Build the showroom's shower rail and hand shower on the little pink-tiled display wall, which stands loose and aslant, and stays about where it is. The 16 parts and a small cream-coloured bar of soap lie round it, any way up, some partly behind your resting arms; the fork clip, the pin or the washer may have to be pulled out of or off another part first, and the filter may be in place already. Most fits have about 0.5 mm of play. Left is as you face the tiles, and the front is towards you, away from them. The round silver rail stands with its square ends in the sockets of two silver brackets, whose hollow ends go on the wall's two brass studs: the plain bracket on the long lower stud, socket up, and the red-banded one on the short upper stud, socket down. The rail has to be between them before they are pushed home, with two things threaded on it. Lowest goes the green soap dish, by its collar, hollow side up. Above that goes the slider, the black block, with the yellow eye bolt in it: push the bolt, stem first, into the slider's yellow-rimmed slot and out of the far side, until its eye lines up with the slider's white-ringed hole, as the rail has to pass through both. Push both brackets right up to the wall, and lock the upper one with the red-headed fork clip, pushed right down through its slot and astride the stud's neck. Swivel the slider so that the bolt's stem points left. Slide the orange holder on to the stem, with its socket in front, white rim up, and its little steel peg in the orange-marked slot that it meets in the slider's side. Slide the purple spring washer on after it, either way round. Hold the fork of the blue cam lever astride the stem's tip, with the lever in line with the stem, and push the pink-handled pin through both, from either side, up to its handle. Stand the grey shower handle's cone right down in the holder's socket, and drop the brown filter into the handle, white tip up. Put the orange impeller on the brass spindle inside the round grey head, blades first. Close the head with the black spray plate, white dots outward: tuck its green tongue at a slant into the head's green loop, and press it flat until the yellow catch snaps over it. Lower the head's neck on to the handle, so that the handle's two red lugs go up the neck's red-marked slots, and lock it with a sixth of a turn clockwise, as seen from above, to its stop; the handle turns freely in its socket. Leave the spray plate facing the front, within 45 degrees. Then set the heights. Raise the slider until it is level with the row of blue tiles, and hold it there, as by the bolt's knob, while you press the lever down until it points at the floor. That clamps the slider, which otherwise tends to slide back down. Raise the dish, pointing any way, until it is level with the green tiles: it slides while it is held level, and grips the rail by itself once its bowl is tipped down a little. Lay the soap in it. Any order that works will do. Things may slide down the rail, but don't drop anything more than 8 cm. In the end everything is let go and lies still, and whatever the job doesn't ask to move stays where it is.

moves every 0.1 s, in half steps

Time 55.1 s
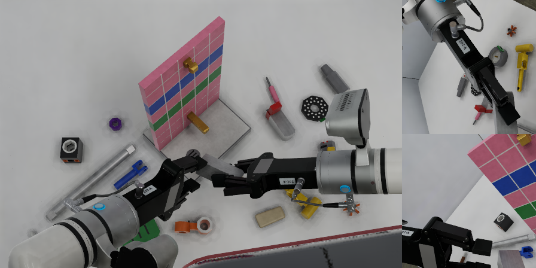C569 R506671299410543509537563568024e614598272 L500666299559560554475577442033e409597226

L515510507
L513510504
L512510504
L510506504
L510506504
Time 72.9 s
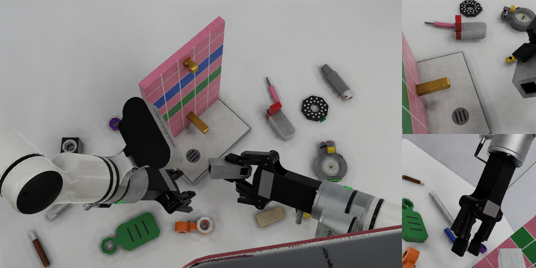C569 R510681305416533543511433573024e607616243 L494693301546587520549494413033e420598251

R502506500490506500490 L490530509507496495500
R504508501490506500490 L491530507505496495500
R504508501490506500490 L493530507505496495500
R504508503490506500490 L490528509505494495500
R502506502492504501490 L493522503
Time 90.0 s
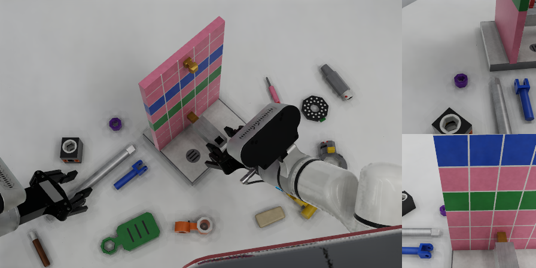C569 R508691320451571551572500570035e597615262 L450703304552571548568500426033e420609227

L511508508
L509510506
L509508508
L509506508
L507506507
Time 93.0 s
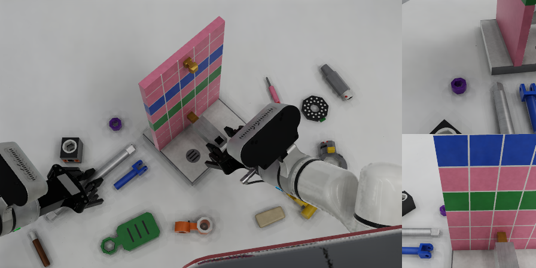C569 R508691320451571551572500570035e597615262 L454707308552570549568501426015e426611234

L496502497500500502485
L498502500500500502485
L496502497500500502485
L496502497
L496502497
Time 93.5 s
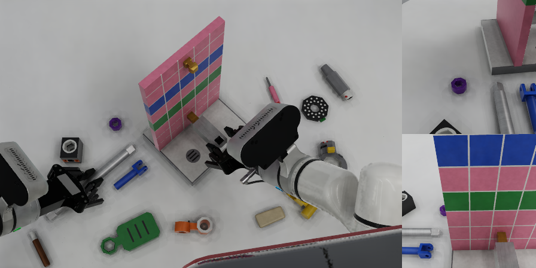C569 R508691320451571551572500570035e597615262 L454707309552570549568501426015e425611233

hold
hold
R511498496500498502500 L498492500
R522494491 L498482500
R530494489497498504500 L500474500
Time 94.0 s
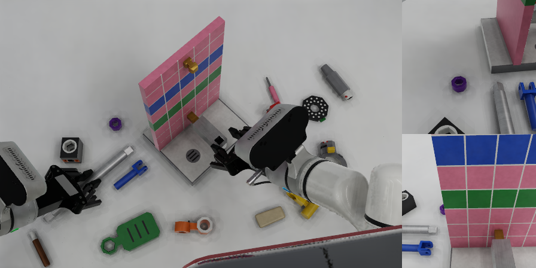C569 R510690319449570550571501570035e600614262 L454706308551571548568501427015e423610231

R528494489497496504500 L504472503
R524496492 L504478503
R522500491497496504500 L504476503504504501490
R522500490497494506500 L508472503508506503490
R532502493497496504500 L508472503508506503490
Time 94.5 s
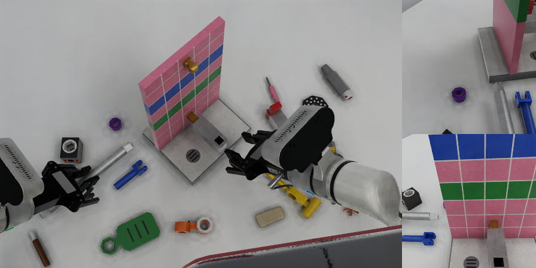C569 R516689317445569546568505573035e608610262 L454701308551571549566505425015e419608226

R528504492497496504500 L511472498511512510490
R524506492497494506500 L514470498516518515490
R521508495 L514476498516516513490
R518514499498498502500 L512478498514514513490
R512516498497496506500 L519474497516516515490
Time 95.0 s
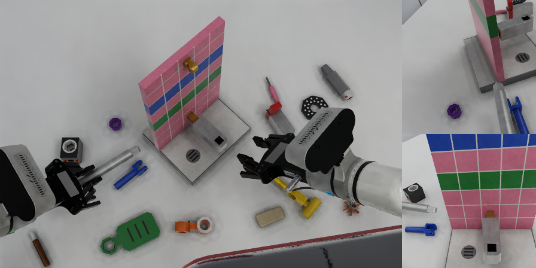C569 R520691315440568543565509576035e612607262 L457695306548572550553522418015e416606221

R514516500497496504500 L518474501514514513490
R510518502497496504500 L516476501512514512490
R504520503497494506500 L518474501514516514490
R505522505497494504500 L520472501514516513490e494494487
R502510502 L518474501514516513490e494494487
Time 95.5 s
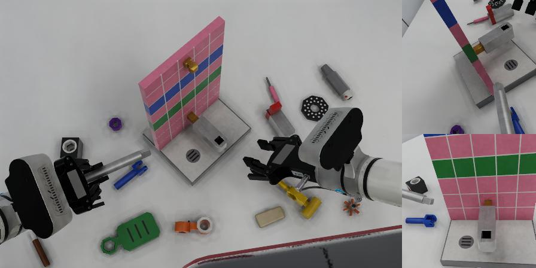C569 R523696316437567539561513578035e612606264 L461690306546572552538538415016e413603218

L522474500514516514490
L524474500514516514490
L522474504516518515490
L523474506516518515490
L526474504514516514490
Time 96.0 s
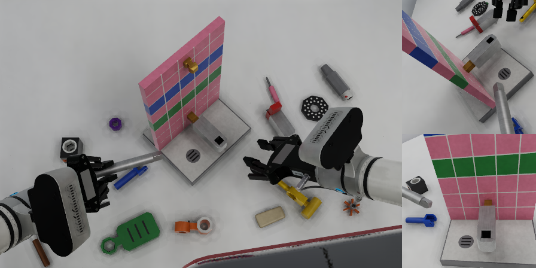C569 R523696316437567539561513578035e612606264 L465685306544572555520552417016e411601217

L524474504513516516490
L526476502513518516490
L528476503514518514490
L520484501507510507490
L520484501507508507490
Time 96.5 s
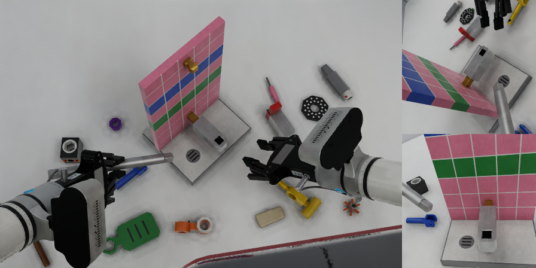C569 R523696316436567538561513578035e612606264 L469681306541572556501561421016e412602215

L524480504510512512490
L532474505512516514490
L522482504507510509490
L522484504507510507490
L524482504510512512490
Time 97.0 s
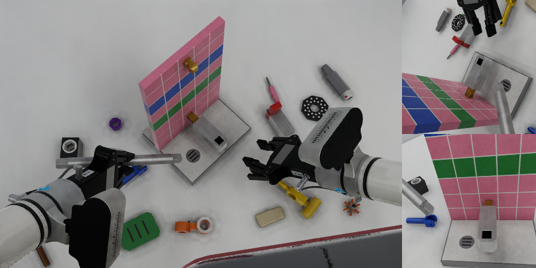C569 R523696316436567538561513578035e612606264 L474677306539572557486566426016e415605214

L532476505512516514490
L522484504507510507490
L522484504507510509490
L526482504510514514490
L536476506512516514490
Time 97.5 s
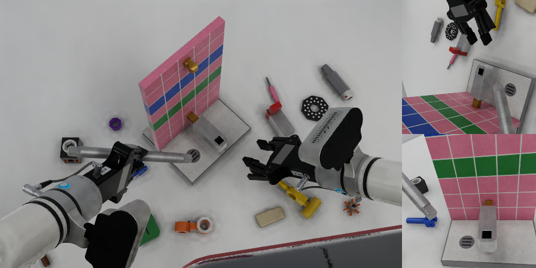C569 R523696316436567538561513578035e612606264 L478674307536572559469569434016e418607215

L522484504507510507490
L524484504507510507490
L525482506510514514490
L534478506511518516490
L533478508511518516490
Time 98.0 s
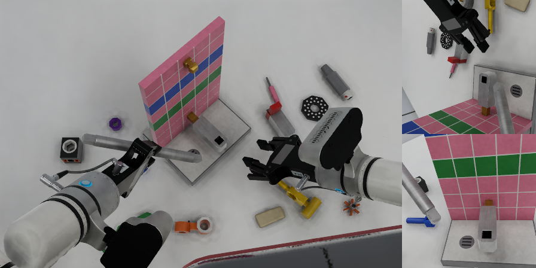C569 R523696316436567538561513578035e612606264 L483670308534572560453569445016e420609218

L531478507511516516490
L531478507512516514490
L533480508510518516490
L531482507511518518490
L531480507511516516490
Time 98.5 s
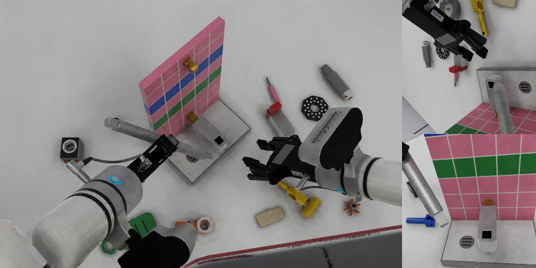C569 R523696316436567538561513578035e612606264 L489667309531572562435564459016e423612224

L529482507510516516490
L531482509511518518490
L529484509510516516490
L531484507510516516490
L531484509511520520490
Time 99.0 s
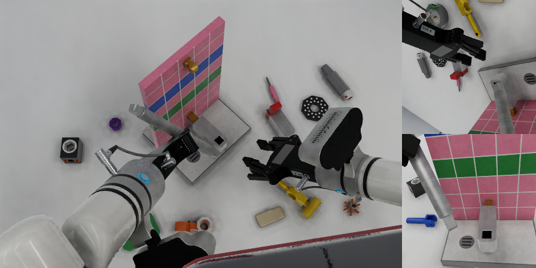C569 R523696316436567538561513578035e612606264 L495664311529571564420554475016e427613231

L529486507508516515490
L527486511510516516490
L529490509510520522490
L523492506508514515490
L523492508508516515490
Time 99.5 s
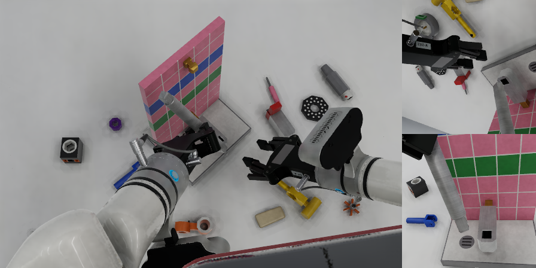C569 R523696316436567538561513578035e612606264 L500662313526571565409541492016e431612239

L525494510510520524490
L528492513512524526490
L530494513512524526490e521484554
L517496509508514515490e514486539
L517496507508514515490
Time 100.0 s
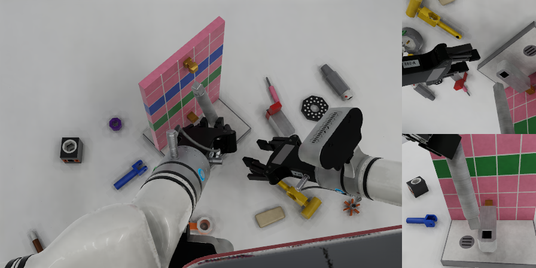C569 R523696316436567538561513578035e612606264 L505662316523570567403522511016e435610249

L515500509509518522490
L515500509505514517490
L515500509506512515490
L513504506505514519490
L515504507505516517490e517482533
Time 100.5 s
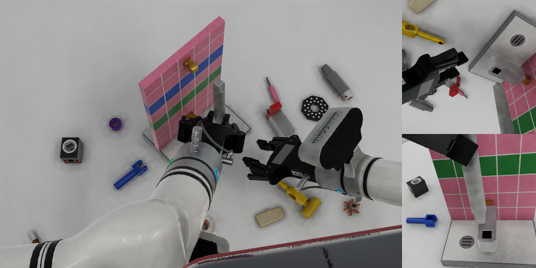C569 R523696316436567538561513578035e612606264 L508663318520570568403504525015e439608255

L512506504504510511490e508484526
L503508505503506507490
L502508502501504504490
L504506503501504504490
L504506503
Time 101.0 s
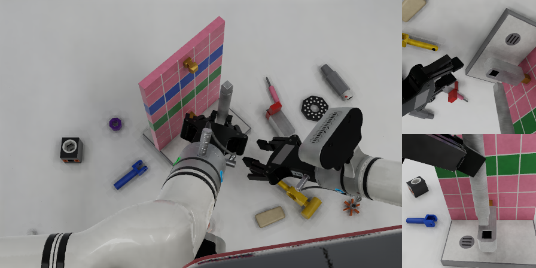C569 R523696316436567538561513578035e612606264 L508665319519570569404497529016e440606258

L506502501
L506502499
L504504499
L505506497
L505506497e503494509
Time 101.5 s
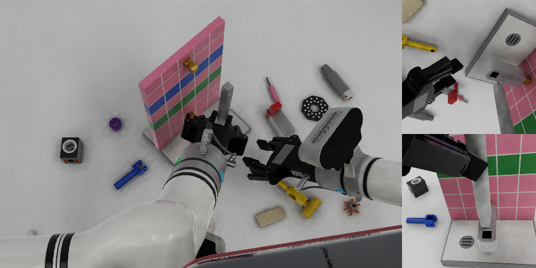C569 R523696316436567538561513578035e612606264 L508667319519570569405497530016e440606258

L505504497e503494509
L502502500
L500504500
L500504500
L500504500
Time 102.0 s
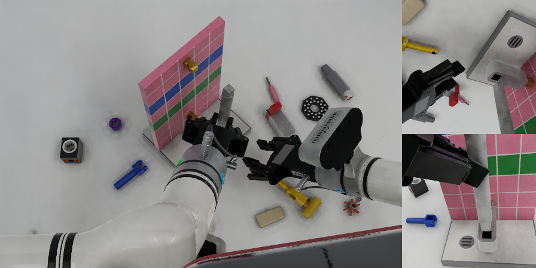C569 R523696316436567538561513578035e612606264 L509668319520570569405497530016e440605259

L502504500
L502504498
L502504498
L503504496
L502502498
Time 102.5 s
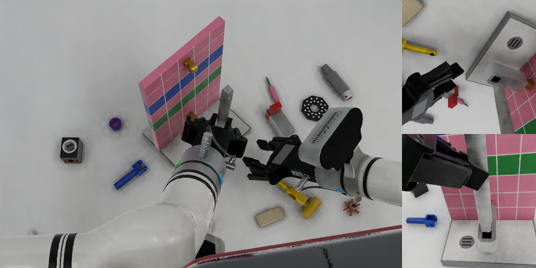C569 R523696316436567538561513578035e612606264 L508669319519570569405497530016e440605258

L504502499
hold
L505498497
L505498497
hold
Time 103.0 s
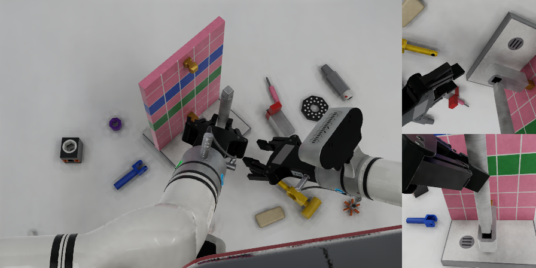C569 R523696316436567538561513578035e612606264 L509669319519570569405497530016e440606258

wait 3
L500500500
L498502500
hold
L498504502
L496506501
L496508501
L496506501
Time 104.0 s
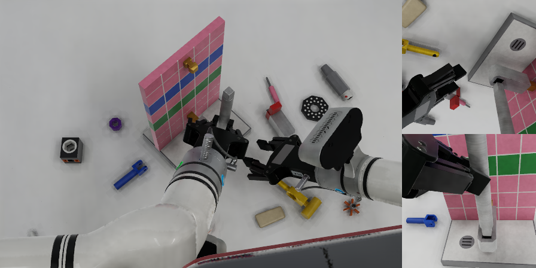C569 R523696316436567538561513578035e612606264 L509670319520570569405498530016e440606258

L496506501
L498506500
L498506500
L498504500
L498506500
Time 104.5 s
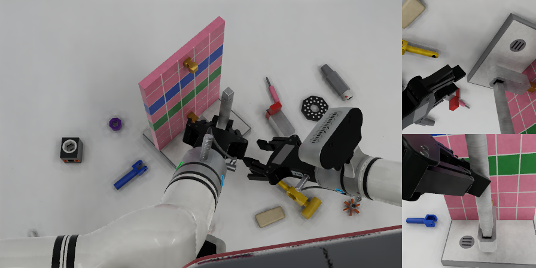C569 R523696316436567538561513578035e612606264 L509670319520570569405498530016e440606258

L498506500
L498506500
L498506500
L498506500
L498506500
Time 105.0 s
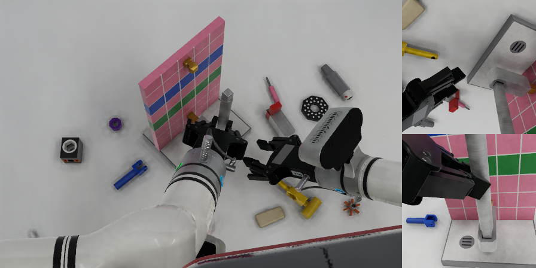C569 R523696316436567538561513578035e612606264 L509671319520570569405498530016e440606258

L498506500
L498506500
L498506500e496508489
L500506500e496508489
L498508500
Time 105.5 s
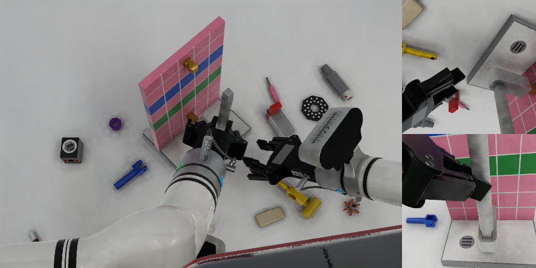C569 R523696316436567538561513578035e612606264 L509672320520569569405497530015e440607256

L498510498
L500500500
L500500500500500500490
hold
hold
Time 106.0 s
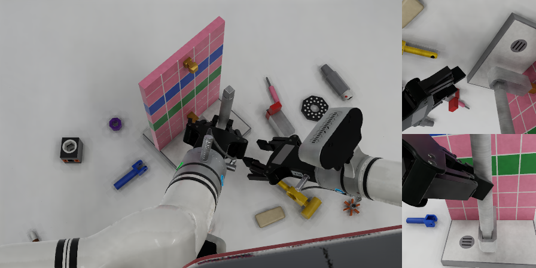C569 R523696316436567538561513578035e612606264 L509672320520569569405498530015e440607256

hold
hold
L498502498
L497504495
L497504495
L496502497
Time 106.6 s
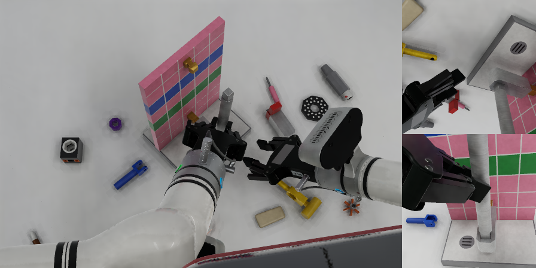C569 R523696316436567538561513578035e612606264 L508672319520569570405498530015e440608256

hold
L498504498
L498506498
L498506500
L498506500
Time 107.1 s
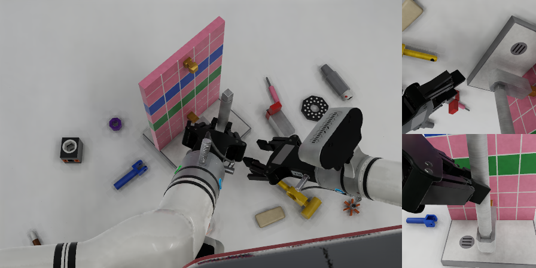C569 R523696316436567538561513578035e612606264 L508673319520569570405498530015e440608256

L498506500
L498506498
L498506498
L498506500
L498506500
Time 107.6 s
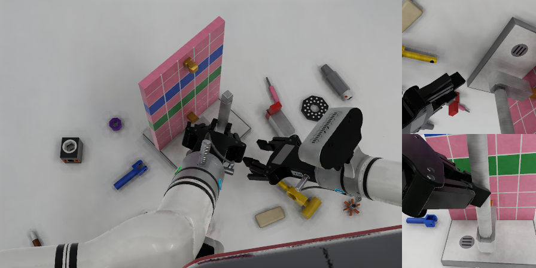C569 R523696316436567538561513578035e612606264 L508674319520569570405498530015e440608255

L498506500
L498508500
L498508500
L498506498
L498504498
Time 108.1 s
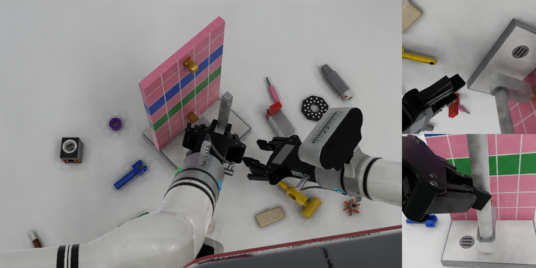C569 R523696316436567538561513578035e612606264 L508675319520569570405498530015e440608255

L498504498
L498504500e495506491
L498504498e495506491
L496504497
L496504497
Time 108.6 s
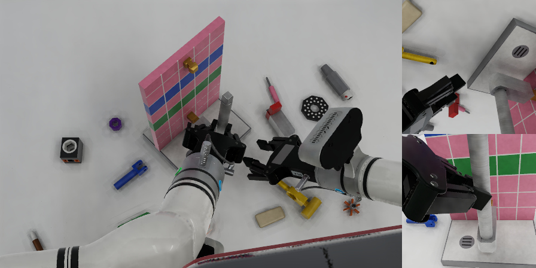C569 R523696316436567538561513578035e612606264 L508675319520569570405498530015e440609254

L498504498
L498504498
L498504498
L498504498500500500514
L498504498500500500512
L498504500500500500510
L499496504
L500496502
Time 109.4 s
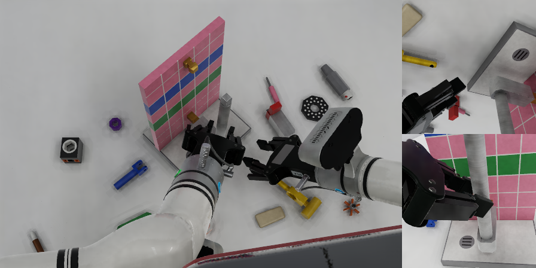C569 R523696316436567538561513578035e612606264 L508676319520569570405498530026e440609254

hold
hold
L497482493
L494464485
L493456483
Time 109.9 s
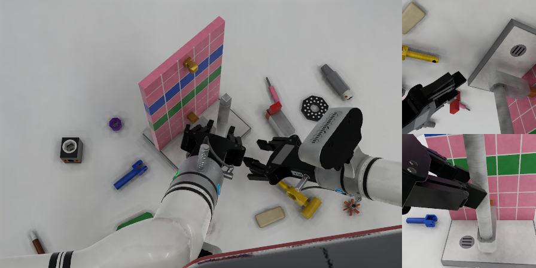C569 R523696316436567538561513578035e612606264 L508671317520569570405498530026e439608254

L492458485
L491468482492504509500
L487478480487508518500
L486488477484512524500
L486498475480514525500
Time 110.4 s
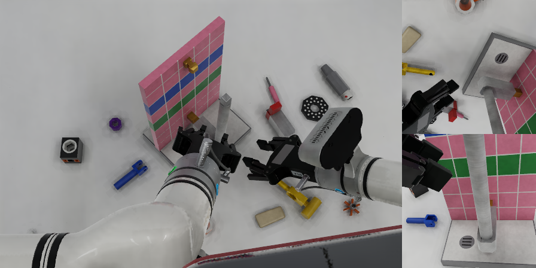C569 R523696316436567538561513578035e612606264 L505665311515578561408489537026e440604260

L492498487487510514500
L492504488490508512500
L485514483485512518500
L486512486485510516500e511472528
L486512487487508514500e510474524
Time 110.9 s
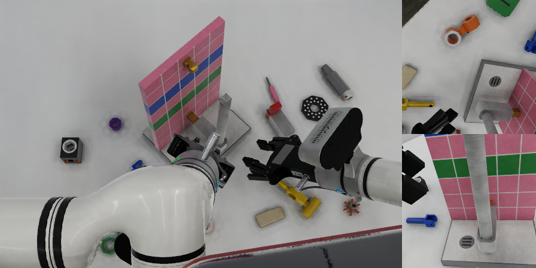C569 R522696316436567538561513578035e612606264 L502668307509586550413482547026e442599266

L486516487487510516500
L486520487485510516500
L491514492490506509500
L493514493491506507500
L489520490488510510500
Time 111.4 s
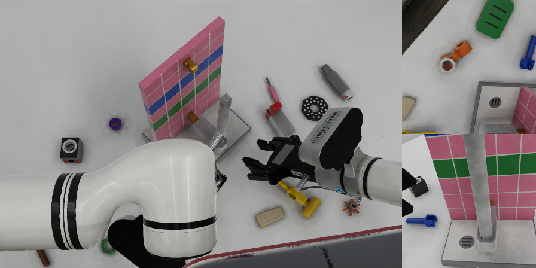C569 R522696316436567538561513578035e612606264 L499672304503592540420479556026e444595269

L488522490488510512500
L489520490488508510500
L492522488488508508500
L494524487488508508500
L492526487488510508500
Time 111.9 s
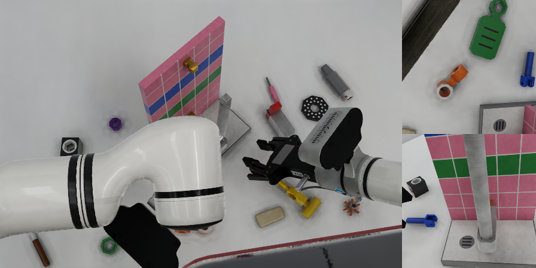C569 R522696316436567538561513578035e612606264 L495678302497595530426478564026e446594271

L492526487487510508500
L493516491491506507500
L495516491491506505500
L494522489489508506500
L492526488488508508500
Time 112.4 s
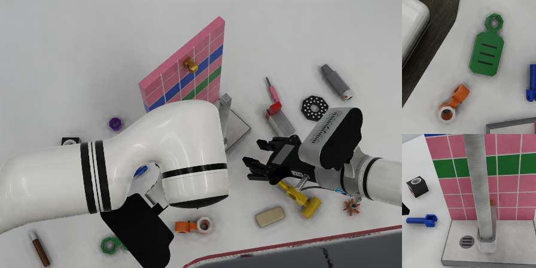C569 R522696316436567538561513578035e612606264 L493683299493598521432480571026e448594271

L494526487488508508500
L495518491491506505500
L495518491489508504500e511490508
L492522488487510506500e517490509
L491524490489508506500
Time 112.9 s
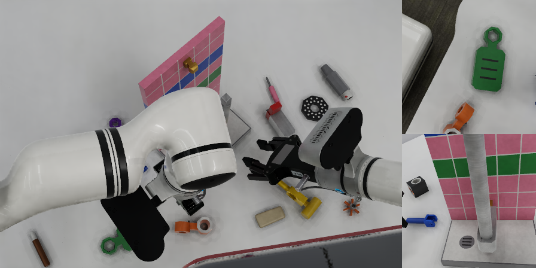C569 R522696316436567538561513578035e612606264 L490689297488599511439484578026e452593273

L494524489489508506500
L496518489489506504500
L495516491491506505500
L495516491491506505500
L498516489489506502500
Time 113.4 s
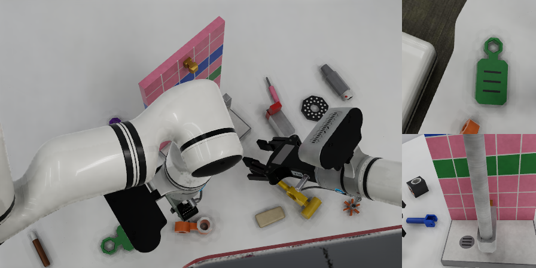C569 R522696316436567538561513578035e612606264 L488693294484599503445488582026e456593273

L497514491491506503500
L497512493493506503500e517492505
L499512492493506503500e517492507
L499510496493504503500
L501508496
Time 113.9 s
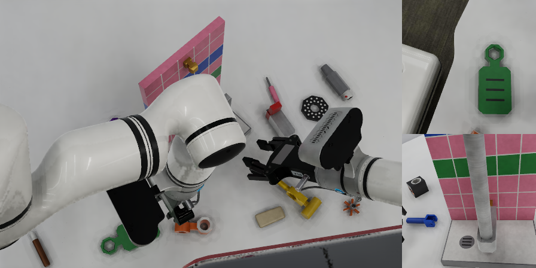C569 R522696316436567538561513578035e612606264 L486696293481598498448492585026e459593273

L501506496496502501500
L499506494494504501500
L499508494494504501500
L499508494
L501506496496502501500
